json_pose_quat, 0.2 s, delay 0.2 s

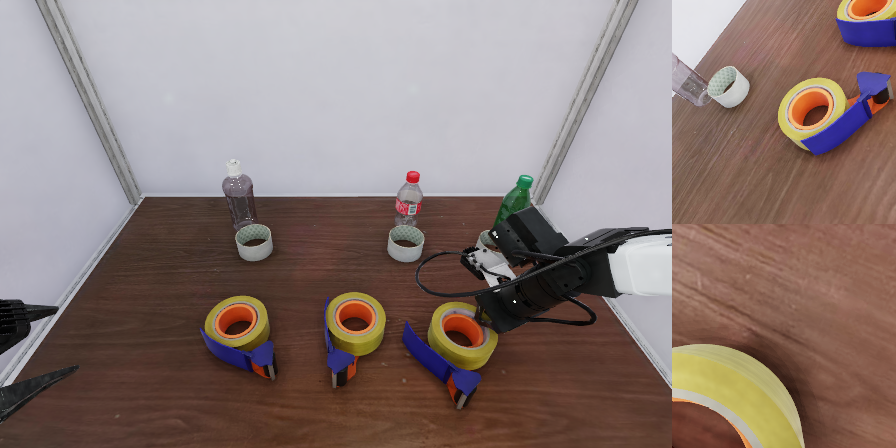R 287 -256 61, 34 16 -93, 42 -91 -1, 19. L 130 313 235, 69 -52 -49, -72 -52 -47, 70. Camera -80 6 575, 77 0 -63, 0 -100 0
{"right": {"position": [0.287, -0.256, 0.061], "rotation": [0.044, -0.959, -0.210, -0.185], "gripper": 0.019}, "left": {"position": [0.130, 0.313, 0.235], "rotation": [0.021, 0.710, -0.491, 0.504], "gripper": 0.070}}

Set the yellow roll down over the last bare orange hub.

{"right": {"position": [0.287, -0.256, 0.062], "rotation": [0.044, -0.958, -0.210, -0.189], "gripper": 0.034}}
